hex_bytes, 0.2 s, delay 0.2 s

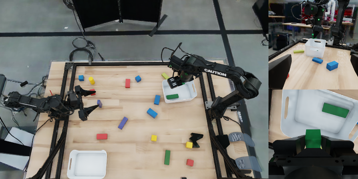R 266 947 483, 4 99 15, -92 10 -39, 30. L -221 867 346, 96 -1 28, 28 -7 -96, 79. Camera 1072, -2 91 42, 100 2 0

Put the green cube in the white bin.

81C7FE8EF80680884CD5E800800800800800800000
